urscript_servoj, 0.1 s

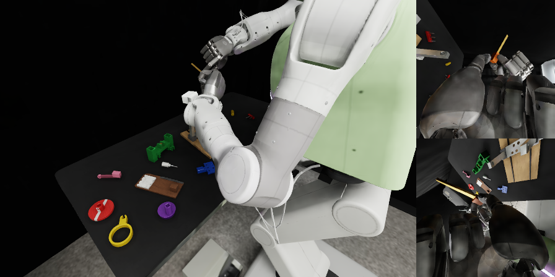R joints 114 -37 -30 88 -128 -48 24, 455 13 329, 36 58 -73, 19 -81 -55, 13, tips -41 -85 194, -41 -105 195, -24 -79 96, -4 -83 91, 16 -88 80. L joints 19 -31 59 101 126 -46 -27, 435 29 323, 90 -43 10, -35 -55 76, 30, tips -44 75 197, -44 114 197, -25 76 99, -5 79 94, 14 82 85. Camera -67 610 564, 53 -62 -57, -76 -65 0
servoj([1.9812, -0.6437, -0.5224, 1.5300, -2.2356, -0.8388, 0.4231]) # right
rq_move(219) # right
set_thumb([-0.041, -0.085, 0.194]) # right
set_index([-0.041, -0.105, 0.195]) # right
set_middle([-0.024, -0.079, 0.096]) # right
set_ring([-0.004, -0.083, 0.091]) # right
set_little([0.016, -0.088, 0.080]) # right
servoj([0.3368, -0.5346, 1.0366, 1.7602, 2.1936, -0.8019, -0.4725]) # left
rq_move(175) # left
set_thumb([-0.044, 0.075, 0.197]) # left
set_index([-0.044, 0.114, 0.197]) # left
set_middle([-0.025, 0.076, 0.099]) # left
set_ring([-0.005, 0.079, 0.094]) # left
set_little([0.014, 0.082, 0.085]) # left

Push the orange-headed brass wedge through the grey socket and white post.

rq_move(255) # right
set_index([-0.041, -0.106, 0.195]) # right
servoj([0.3497, -0.5261, 1.0324, 1.7511, 2.1980, -0.8019, -0.4638]) # left
